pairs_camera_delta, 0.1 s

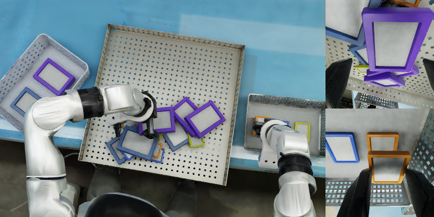R 270 47 920, 3 -13 99, -99 -10 1, 38. L -26 29 904, 32 30 90, -8 -94 34, 82. Camera 966, 0 -19 -98

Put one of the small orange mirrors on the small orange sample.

R: position x=+4 y=+1 z=+1 rotation rx=+0.0 ry=+0.5 rz=+0.3 grip=-16 | L: position x=+4 y=-6 z=-2 rotation rx=+1.1 ry=+0.5 rz=-0.3 grip=+1
